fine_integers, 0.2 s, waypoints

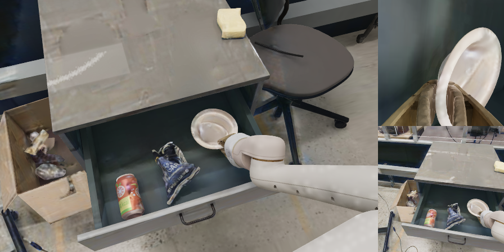R 526 -283 -195, 65 0 -76, 76 -1 65, 6. Camera 171 29 682, 45 -24 -86, -47 -88 0
52620,-28337,-19515,18168,18047,6734,581

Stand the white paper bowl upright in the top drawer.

52698,-28226,-19548,18167,18063,6756,3408
